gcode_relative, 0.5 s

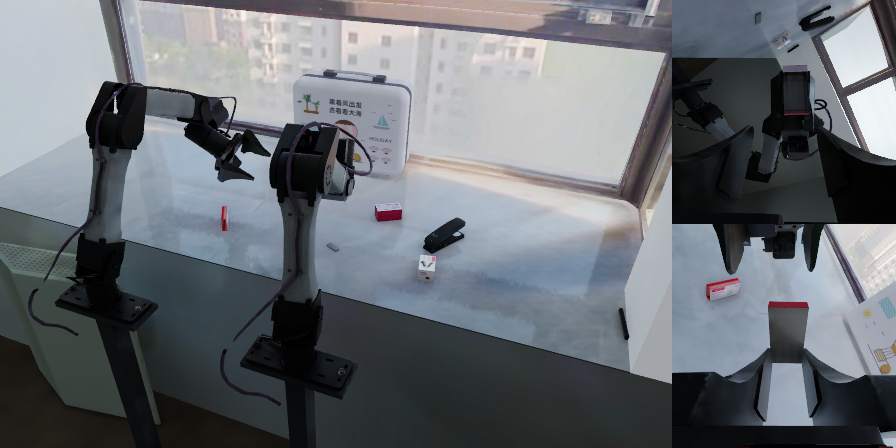R 411 -29 147, 32 93 -19, 86 -20 46, 33. L 395 59 183, 8 -86 -50, 86 -20 48, 70. Camera -645 -562 794, 78 31 -55, 37 -93 0

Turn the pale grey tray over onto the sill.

T1 G91 G1 X-0.3 Y0.2 Z-2.3 A0.0 B0.6 C0.0 S30.4
T2 G91 G1 X10.2 Y-21.0 Z-8.8 A-0.4 B1.3 C-1.5 S70.1
